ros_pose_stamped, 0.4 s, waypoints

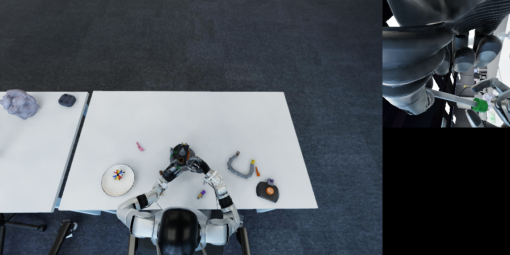R 263 -4 246, -36 71 60, 93 31 20, 5, tips -42 82 124, -38 101 124, -32 75 77, -47 78 73, -57 81 60. L 274 54 202, 17 -24 96, 87 -42 -26, 24, tips 14 78 131, 11 115 130, 14 81 76, 29 84 75, 42 84 66. Camera -6 -28 1121, 48 2 -88, 8 -100 2
right_pose: {position: {x: 0.2627, y: -0.0039, z: 0.2460}, orientation: {x: -0.183, y: -0.406, z: -0.559, w: 0.699}}
right_gripper: {position: 0.0049}
right_thumb: {thumb_x: -0.0417, thumb_y: 0.0824, thumb_z: 0.1244}
right_index: {index_x: -0.0383, index_y: 0.1011, index_z: 0.1240}
right_middle: {middle_x: -0.0325, middle_y: 0.0754, middle_z: 0.0774}
right_ring: {ring_x: -0.0471, ring_y: 0.0778, ring_z: 0.0729}
right_little: {little_x: -0.0570, little_y: 0.0807, little_z: 0.0599}
left_pose: {position: {x: 0.2743, y: 0.0540, z: 0.2019}, orientation: {x: -0.012, y: 0.149, z: -0.843, w: 0.516}}
left_gripper: {position: 0.0237}
left_thumb: {thumb_x: 0.0137, thumb_y: 0.0782, thumb_z: 0.1308}
left_index: {index_x: 0.0114, index_y: 0.1152, index_z: 0.1297}
left_middle: {middle_x: 0.0139, middle_y: 0.0813, middle_z: 0.0764}
left_ring: {ring_x: 0.0291, ring_y: 0.0838, ring_z: 0.0747}
left_little: {little_x: 0.0424, little_y: 0.0844, little_z: 0.0662}

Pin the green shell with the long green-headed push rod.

right_pose: {position: {x: 0.2625, y: -0.0039, z: 0.2459}, orientation: {x: -0.183, y: -0.407, z: -0.559, w: 0.699}}
right_gripper: {position: 0.0000}
right_thumb: {thumb_x: -0.0416, thumb_y: 0.0821, thumb_z: 0.1246}
right_index: {index_x: -0.0383, index_y: 0.1013, index_z: 0.1241}
left_pose: {position: {x: 0.2673, y: 0.0432, z: 0.1931}, orientation: {x: -0.013, y: 0.153, z: -0.838, w: 0.523}}
left_gripper: {position: 0.0284}
left_thumb: {thumb_x: 0.0137, thumb_y: 0.0784, thumb_z: 0.1308}
left_index: {index_x: 0.0114, index_y: 0.1151, index_z: 0.1297}
